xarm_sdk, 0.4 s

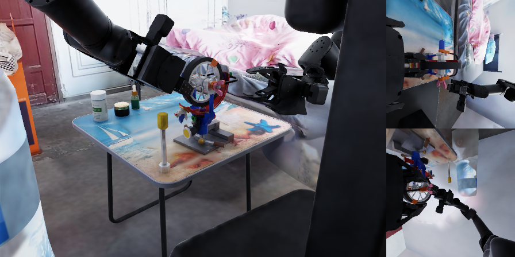R 228 -59 196, 39 91 15, -1 -15 99, 55. L 342 75 181, -3 -83 -56, -100 3 0, 18. Camera -349 657 461, 69 -61 -40, -66 -75 0
right.set_servo_cartesian([228.1, -58.9, 196.2, 81.6, -2.7, 157.3])
right.set_gripper_position(446)
left.set_servo_cartesian([342.2, 75.1, 181.2, 179.6, -56.2, -91.4])
left.set_gripper_position(145)

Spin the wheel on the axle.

right.set_servo_cartesian([228.1, -58.9, 196.3, 81.6, -2.7, 157.3])
right.set_gripper_position(454)
left.set_servo_cartesian([341.9, 72.9, 177.3, 179.3, -57.4, -91.2])
left.set_gripper_position(111)
